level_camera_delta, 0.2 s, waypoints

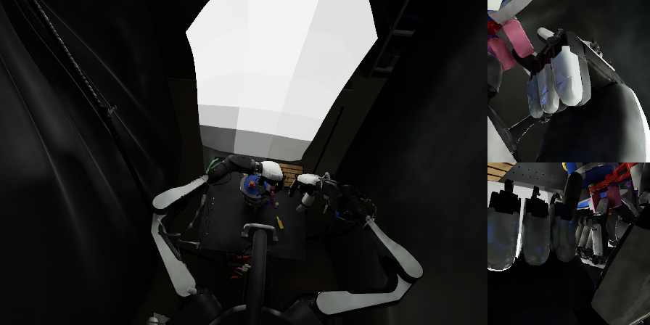R 244 1016 499, -80 49 -36, 25 -27 -93, 64, tips 35 117 71, 40 28 78, 22 74 4, 36 74 -10, 49 73 -28. L 145 1003 526, 24 78 -58, 92 1 40, 14, tips 24 -90 82, 24 -49 83, 23 -73 23, 40 -70 13, 57 -68 2. Camera 1168, 2 83 56, 100 -3 0

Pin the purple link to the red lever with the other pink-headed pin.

R500500500500500500506t500499500i500500500 L500500500500500500486t500500500i500500500
